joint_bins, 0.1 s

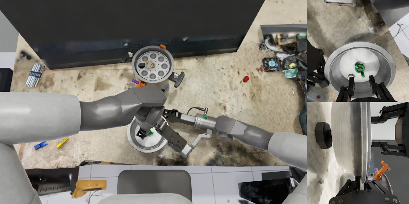R joints 71 50 -120 -92 -33 -15 -46, 390 -16 65, 26 97 0, 1 0 100, 5. L joints -128 11 126 -108 -58 33 -51, 317 21 90, 0 0 -100, -82 57 0, 32. Camera 146 0 849, 34 0 -94, 0 -100 0

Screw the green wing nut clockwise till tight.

128 128 128 128 128 128 128 0 129 128 127 128 126 132 130 109
